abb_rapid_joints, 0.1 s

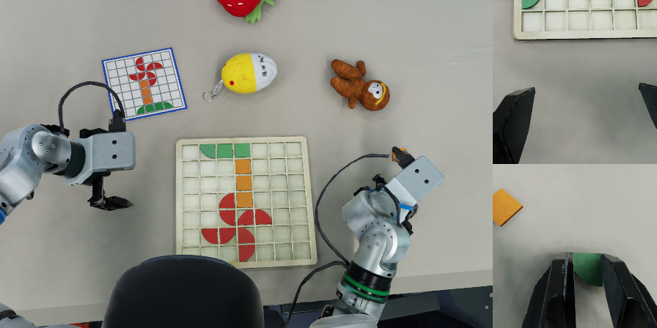R joints -16 -11 -29 -21 57 61 -73, 224 -352 12, 27 -65 -71, -87 -49 11, 24. L joints -57 75 -55 -6 -32 22 -57, 286 91 66, 2 -57 -82, -100 3 -5, 81. Camera 1 1 850, 34 -11 -93, -11 -99 7
T_ROB_R: MoveAbsJ [-16.0,-10.5,-29.1,-20.7,56.7,60.9,-73.2], vmax, fine, tool0;
T_ROB_R: g_MoveTo 23.5;
T_ROB_L: MoveAbsJ [-57.3,74.9,-55.4,-5.7,-32.3,22.1,-56.8], vmax, fine, tool0;
T_ROB_L: g_MoveTo 81.4;

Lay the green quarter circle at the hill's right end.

T_ROB_R: MoveAbsJ [-18.0,-10.0,-31.8,-22.8,60.2,66.0,-76.7], vmax, fine, tool0;
T_ROB_R: g_MoveTo 20.0;
T_ROB_L: g_MoveTo 81.7;
